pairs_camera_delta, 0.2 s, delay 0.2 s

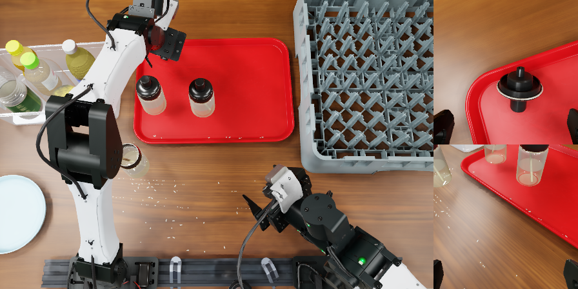R 97 84 773, -59 -45 67, 73 -66 19, 90. L -143 -262 915, 2 -22 97, 95 31 5, 88. Camera 889, -2 -31 -95

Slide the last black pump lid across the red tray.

R: position x=-6 y=-8 z=-23 rotation rx=+2.1 ry=-2.9 rz=-0.2 grip=+1 | L: position x=+8 y=+15 z=+19 rotation rx=-2.3 ry=+0.2 rz=+1.0 grip=+1
